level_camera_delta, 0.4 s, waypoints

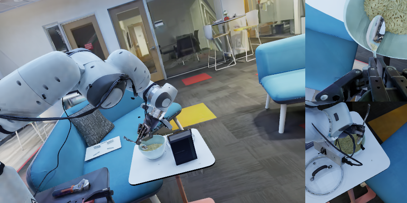R -223 499 867, -72 68 -15, 39 23 -89, 5. Camera 601, -9 32 94, 96 28 0

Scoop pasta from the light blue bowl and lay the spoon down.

R505511496499500504495
